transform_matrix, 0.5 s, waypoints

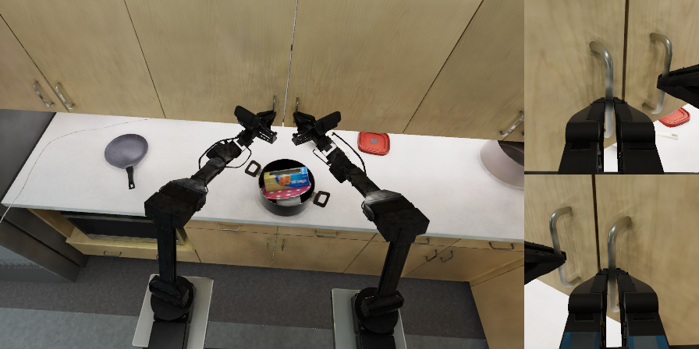R 588 -53 427, 83 56 1, 56 -83 0, 7. L 590 30 424, 82 -57 0, -57 -82 0, 7. Camera -176 42 1183, 56 1 -83, 5 -100 2
right matrix: -0.004 0.564 0.826 0.588 -0.005 -0.826 0.564 -0.053 1.000 -0.001 0.006 0.427; gripper: 0.007
left matrix: -0.002 -0.575 0.818 0.590 0.001 -0.818 -0.575 0.030 1.000 0.000 0.003 0.424; gripper: 0.007

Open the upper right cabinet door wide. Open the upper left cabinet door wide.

right matrix: 0.012 0.610 0.793 0.484 0.002 -0.793 0.610 -0.071 1.000 -0.006 -0.011 0.422; gripper: 0.000
left matrix: 0.016 -0.618 0.786 0.490 -0.008 -0.787 -0.618 0.050 1.000 0.004 -0.018 0.418; gripper: 0.000
